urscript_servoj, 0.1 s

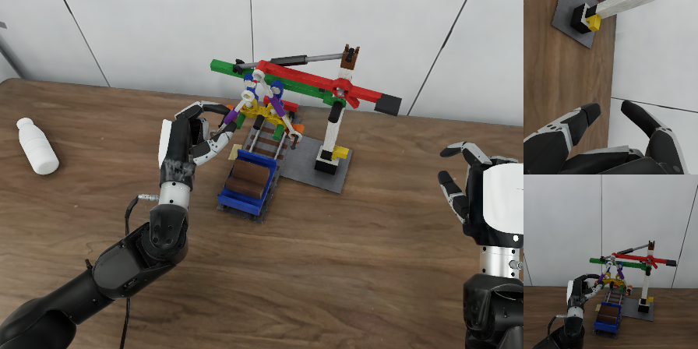R joints -11 -29 1 -8 -49 6 -2, 522 -296 188, 73 30 -62, 63 7 77, 21, tips -8 135 177, -5 176 172, -12 129 110, -34 125 105, -51 127 109. L joints -34 19 -44 0 -35 16 55, 570 59 188, 46 -87 20, 82 50 27, 11, tips 50 141 167, 46 173 161, 41 132 105, 62 128 97, 78 128 96. Camera 170 -50 759, 46 6 -88, 12 -99 -1
servoj([-0.1929, -0.5127, 0.0103, -0.1410, -0.8488, 0.1017, -0.0340]) # right
rq_move(202) # right
set_thumb([-0.008, 0.135, 0.177]) # right
set_index([-0.005, 0.176, 0.172]) # right
set_middle([-0.012, 0.129, 0.110]) # right
set_ring([-0.034, 0.125, 0.105]) # right
set_little([-0.051, 0.127, 0.109]) # right
servoj([-0.5935, 0.3400, -0.7662, -0.0013, -0.6027, 0.2792, 0.9514]) # left
rq_move(226) # left
set_thumb([0.050, 0.141, 0.167]) # left
set_index([0.046, 0.173, 0.161]) # left
set_middle([0.041, 0.132, 0.105]) # left
set_ring([0.062, 0.128, 0.097]) # left
set_little([0.078, 0.128, 0.096]) # left

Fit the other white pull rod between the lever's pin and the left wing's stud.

servoj([-0.2034, -0.4920, -0.0016, -0.1200, -0.8971, 0.1044, -0.0496]) # right
rq_move(191) # right
servoj([-0.6054, 0.3519, -0.7977, 0.0001, -0.6283, 0.2632, 0.9785]) # left
rq_move(255) # left
set_thumb([0.050, 0.141, 0.168]) # left
